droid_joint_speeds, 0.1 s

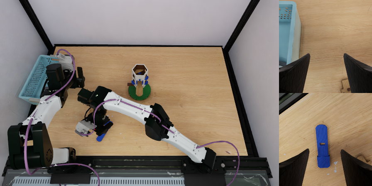R joints 66 152 148 -81 -31 -81, 161 185 66, -44 28 -85, 54 84 0, 61. L joints 5 78 44 4 12 3, 396 306 163, 87 -12 -48, -12 -99 4, 66. Camera -152 0 963, 50 -1 -87, 0 -100 1

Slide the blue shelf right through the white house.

[0.04, 0.11, 0.15, -0.05, 0.07, -0.07, 0.33, 0.00, 0.00, 0.00, 0.00, 0.00, 0.00, 0.28]
